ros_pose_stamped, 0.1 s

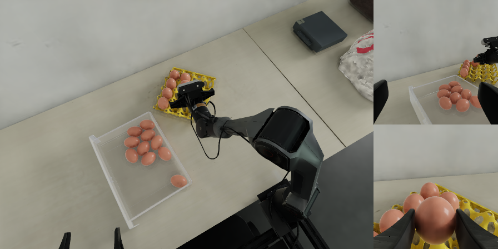R 495 -197 113, 93 -13 -35, -14 -99 -1, 42. L 167 205 247, 92 -39 -1, -39 -91 -11, 99. Camera 117 -13 755, 35 -17 -92, -46 -89 -1
right_pose: {position: {x: 0.4947, y: -0.1967, z: 0.1129}, orientation: {x: 0.819, y: -0.060, z: 0.569, w: 0.036}}
right_gripper: {position: 0.0421}
left_pose: {position: {x: 0.1666, y: 0.2050, z: 0.2469}, orientation: {x: 0.689, y: -0.181, z: 0.695, w: 0.100}}
left_gripper: {position: 0.0988}

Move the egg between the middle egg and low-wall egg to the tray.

right_pose: {position: {x: 0.5064, y: -0.1968, z: 0.1081}, orientation: {x: 0.820, y: -0.055, z: 0.568, w: 0.037}}
right_gripper: {position: 0.0361}
left_pose: {position: {x: 0.1666, y: 0.2051, z: 0.2472}, orientation: {x: 0.689, y: -0.181, z: 0.695, w: 0.100}}
